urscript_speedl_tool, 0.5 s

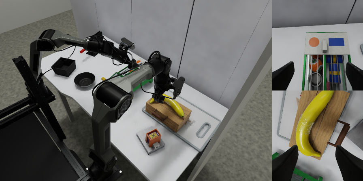R 129 648 584, 21 97 15, -38 22 -90, 63. L -31 653 846, 50 72 48, 67 2 -74, 90. Camera 836, 0 73 69, 100 0 0

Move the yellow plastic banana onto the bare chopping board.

speedl(in_tool([0.014, -0.051, 0.027, 0.01, 0.03, 0.29]), a=5) # right
rq_move(96) # right
speedl(in_tool([0.002, 0.004, 0.006, 0.00, 0.02, 0.00]), a=5) # left
rq_move(26) # left
